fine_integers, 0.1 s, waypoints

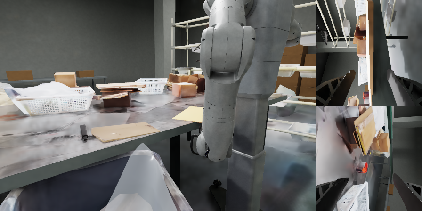R 498 -223 333, 67 66 -34, 24 24 94, 71. L 126 118 4, 71 -71 -1, 0 1 -100, 50. Camera -381 778 266, 78 -59 -21, -61 -80 -2
49770,-22271,33260,8725,20884,14642,7125,12554,11813,447,-7306,17696,-17497,5047

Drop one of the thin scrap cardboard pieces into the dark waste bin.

49786,-22322,33241,8782,20740,14694,7189,13555,10868,311,-7398,17840,-17418,4957
